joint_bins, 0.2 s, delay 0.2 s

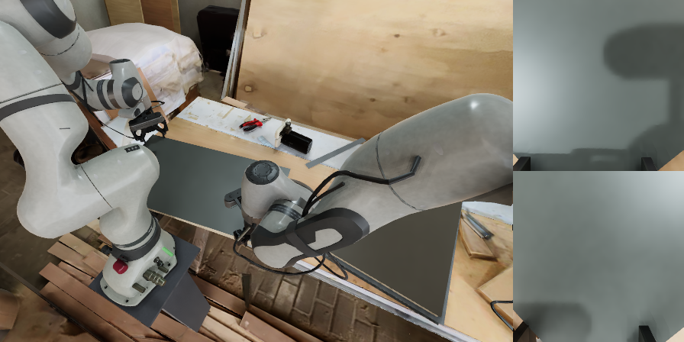R joints 58 29 14 -122 -17 154 28, 178 144 30, 5 7 -100, 83 -56 1, 76. L joints 69 24 -27 -132 17 147 152, 388 739 29, -6 -7 -100, -82 57 1, 76. Camera -123 -5 744, 59 28 -76, 43 -90 0

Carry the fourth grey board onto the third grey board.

126 123 131 127 131 124 125 105 130 122 125 127 124 124 131 105
